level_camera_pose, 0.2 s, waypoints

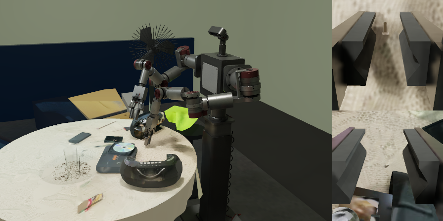R -206 695 1781, -25 88 -40, -87 -2 49, 27. L -119 846 1723, -22 97 12, 47 -1 88, 17. Camera 870, 0 34 94, 100 0 0
R448674695475588460413498549027 L470711681478597512547499588017

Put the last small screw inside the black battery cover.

R448674695475588460413498550028 L470712681478597512547499588016
